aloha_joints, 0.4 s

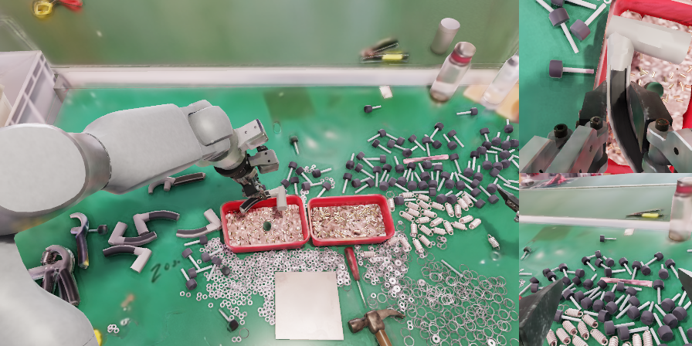R joints -66 51 68 98 24 -34 -53, 542 -451 217, 88 38 -28, 39 -92 0, 88. L joints 116 71 -59 -85 -96 18 33, 555 85 116, 12 -36 -93, -94 -33 1, 18. Camera 103 80 904, 55 2 -84, 3 -100 0
[2.024, 1.245, -1.027, -1.484, -1.683, 0.315, 0.584, 0.20, -1.145, 0.893, 1.189, 1.710, 0.411, -0.594, -0.922, 1.00]

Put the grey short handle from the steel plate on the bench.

[2.250, 1.350, -1.020, -0.979, -1.714, 0.374, 0.758, 0.00, -1.145, 0.893, 1.189, 1.710, 0.411, -0.594, -0.922, 1.00]
